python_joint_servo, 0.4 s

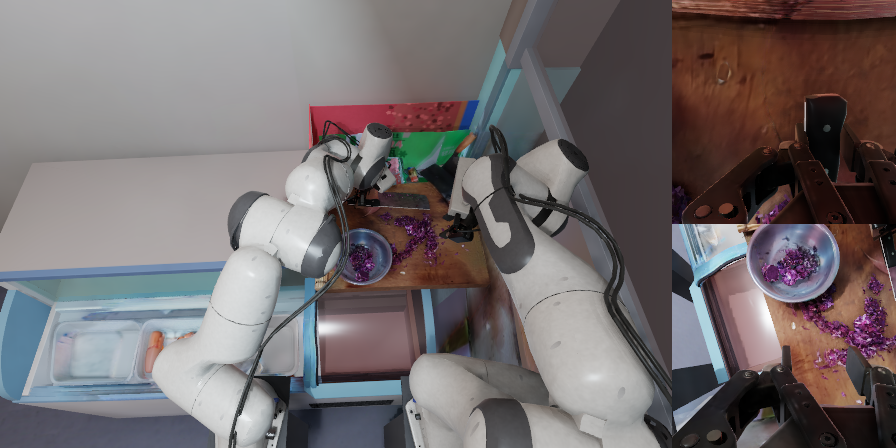R joints -9 -36 -4 -151 24 114 82, 372 -248 316, 13 40 -91, 96 -29 0, 48. L joints -31 46 4 -87 5 128 59, 626 -45 43, 0 15 -99, 100 -2 0, 30. Camera -102 -1 1136, 51 2 -86, 0 -100 -2
right.servo_j([-0.165, -0.620, -0.079, -2.630, 0.425, 1.992, 1.424])
right.gripper.move(0.048)
left.servo_j([-0.535, 0.796, 0.076, -1.518, 0.081, 2.228, 1.028])
left.gripper.move(0.030)

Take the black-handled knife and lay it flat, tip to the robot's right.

right.servo_j([-0.165, -0.619, -0.079, -2.630, 0.425, 1.992, 1.422])
left.servo_j([-0.551, 0.855, 0.085, -1.474, 0.088, 2.230, 0.994])
left.gripper.move(0.000)
